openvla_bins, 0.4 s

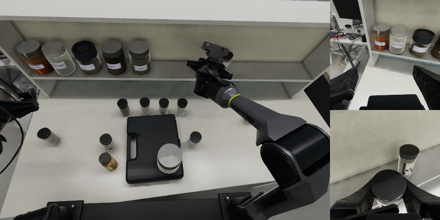R 178 -176 645, 29 -45 84, 93 35 -13, 41. L -422 -36 455, -28 -54 80, 96 -24 17, 96. Camera 694, 3 -51 -86

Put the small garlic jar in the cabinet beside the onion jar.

127 112 144 129 128 128 0 128 128 128 128 128 128 247
